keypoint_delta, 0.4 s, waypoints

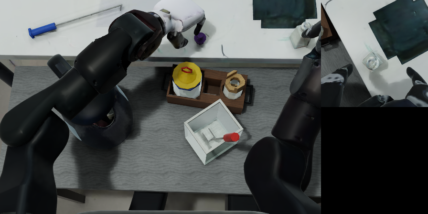R 262 751 433, -29 93 21, 51 -3 86, 79, tips -1 85 171, -5 179 178, -10 98 117, -31 99 119, -48 100 120. L 4 790 423, 0 100 -2, 71 1 70, 24, tips -7 113 157, -7 163 167, 8 110 110, 33 113 109, 41 115 111. Camera 849, -8 95 31, 100 8 0

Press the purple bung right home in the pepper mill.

R500500500498500496503500504t500500500i500499500 L514501512504500507497500499t500501500i500500500m500500500
